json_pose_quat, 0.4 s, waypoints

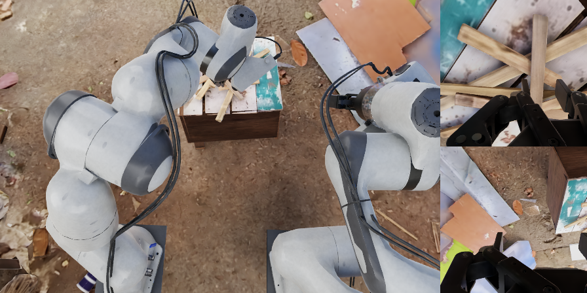R 344 -320 639, 48 -1 -88, 1 100 0, 88. L 530 -15 387, 7 9 -99, -67 74 2, 36. Camera -37 -22 1402, 32 2 -95, 4 -100 -1
{"right": {"position": [0.344, -0.320, 0.639], "rotation": [0.248, 0.006, 0.969, -0.002], "gripper": 0.088}, "left": {"position": [0.530, -0.015, 0.387], "rotation": [0.048, -0.360, 0.931, 0.031], "gripper": 0.036}}

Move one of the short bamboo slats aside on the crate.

{"right": {"position": [0.345, -0.320, 0.639], "gripper": 0.087}, "left": {"position": [0.535, -0.017, 0.374], "rotation": [0.056, -0.363, 0.930, 0.023]}}
